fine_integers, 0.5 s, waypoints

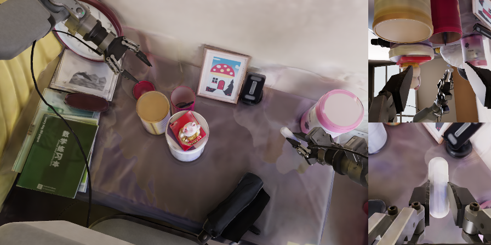R 458 -313 210, 36 52 -77, 86 -50 6, 22. L 508 155 240, -23 -84 -50, 96 -26 0, 59. Camera 159 -82 1090, 27 9 -96, 30 -95 0
45760,-31294,21005,-23416,-13811,-8840,2240,50777,15486,24003,18229,13896,-10522,5915

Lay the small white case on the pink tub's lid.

55102,-41035,22550,-25860,-10504,-8819,0,50769,15498,23991,18241,13892,-10521,6046
